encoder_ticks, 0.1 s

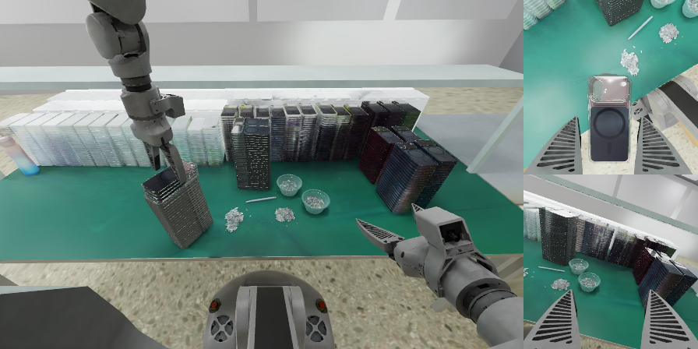R joints -156 6 6 -166 -20 -25 16, 107 -271 292, 92 -3 -40, 10 -95 30, 119. L joints -52 28 157 -85 -115 61 -21, 257 298 308, 0 1 -100, -52 -85 -1, 100. Base. Camera -225 26 688, 78 0 -63, 0 -100 0
278,2120,2114,156,1823,1768,2227,119,1460,2367,3831,1081,741,2746,1806,100,0,0,2048

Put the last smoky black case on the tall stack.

278,2120,2114,156,1823,1768,2227,119,1460,2366,3831,1081,741,2746,1806,101,0,0,2048
